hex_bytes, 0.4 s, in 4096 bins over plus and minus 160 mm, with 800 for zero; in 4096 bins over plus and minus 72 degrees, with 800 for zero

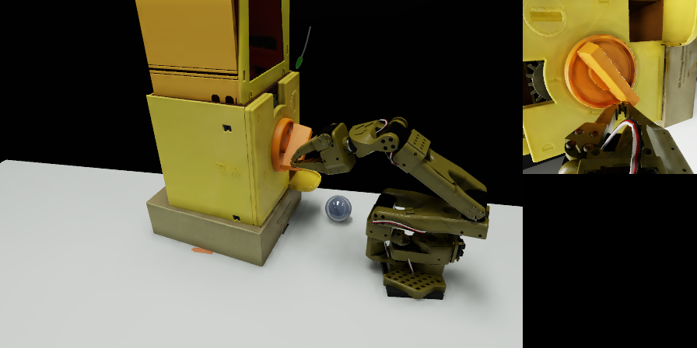R 38 264 517, -80 40 45, 33 92 -22, 0. Camera 446, -3 50 86, 100 5 0

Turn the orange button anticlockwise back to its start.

8AB8D786985284F821FFF
